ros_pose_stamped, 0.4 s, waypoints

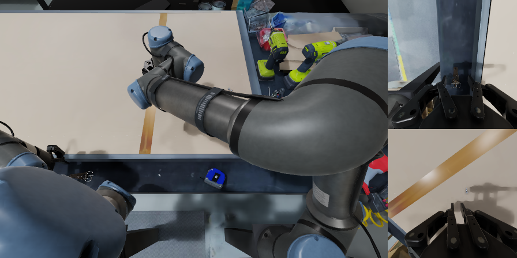R 571 84 51, 0 0 -100, 84 -54 0, 20. L 256 474 30, 0 0 -100, 100 0 0, 60. Camera 88 -11 692, 46 -1 -89, 0 -100 1
right_pose: {position: {x: 0.5711, y: 0.0837, z: 0.0506}, orientation: {x: -0.878, y: -0.479, z: 0.000, w: 0.001}}
right_gripper: {position: 0.0197}
left_pose: {position: {x: 0.2561, y: 0.4740, z: 0.0298}, orientation: {x: -0.707, y: -0.707, z: -0.002, w: 0.001}}
left_gripper: {position: 0.0599}

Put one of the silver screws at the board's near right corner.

right_pose: {position: {x: 0.6176, y: 0.0870, z: 0.0296}, orientation: {x: -0.883, y: -0.469, z: 0.003, w: 0.002}}
right_gripper: {position: 0.0198}
left_pose: {position: {x: 0.2561, y: 0.4739, z: 0.0297}, orientation: {x: -0.707, y: -0.708, z: -0.002, w: 0.000}}
left_gripper: {position: 0.0600}
